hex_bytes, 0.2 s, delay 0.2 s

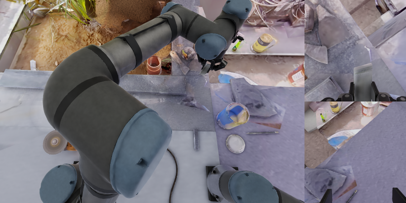R 618 335 126, 34 88 34, 69 2 -73, 88. L 250 614 415, 2 100 0, 79 -2 -61, 27. Camera 767, -1 93 37, 100 1 0

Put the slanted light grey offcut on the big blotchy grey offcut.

80080080080080080000094AA9281B8037FC8A8FF7
